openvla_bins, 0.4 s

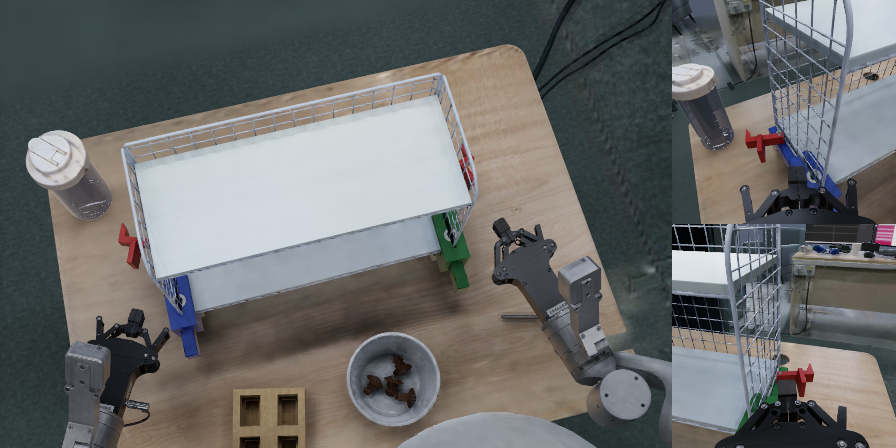R 217 6 1087, -47 -81 36, 88 -47 11, 0. L -254 121 1056, 16 -78 61, 99 17 -5, 0. Camera 1217, 0 -31 -95

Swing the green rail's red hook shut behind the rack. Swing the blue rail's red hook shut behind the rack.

128 120 141 99 134 105 0 125 123 140 99 136 145 0
